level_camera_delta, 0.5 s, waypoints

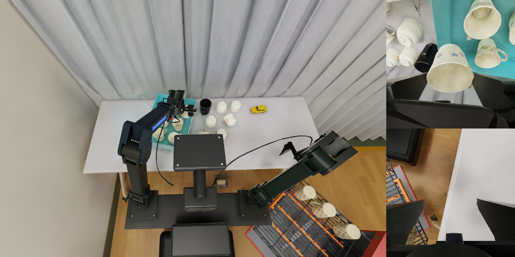R 480 902 273, -40 92 -3, -24 -7 97, 83. L -49 816 541, 26 82 51, -96 19 20, 66. Camera 993, 0 88 47, 100 0 0

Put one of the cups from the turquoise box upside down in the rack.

R383437571493508529501 L564504513488481432459
